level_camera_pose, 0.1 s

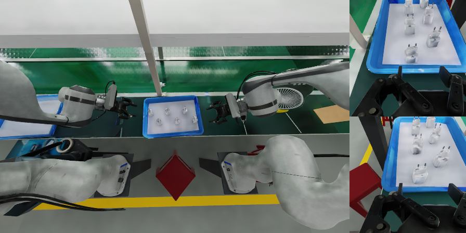R 225 615 243, -78 62 -6, -7 1 100, 88. L -265 615 276, 77 64 4, 6 -1 -100, 73. Camera 723, 0 93 36, 100 0 0
R556654311422562494493501600088 L434654319577564504506499400073

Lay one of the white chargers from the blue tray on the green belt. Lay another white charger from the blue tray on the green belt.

L435654322579561505507499400072
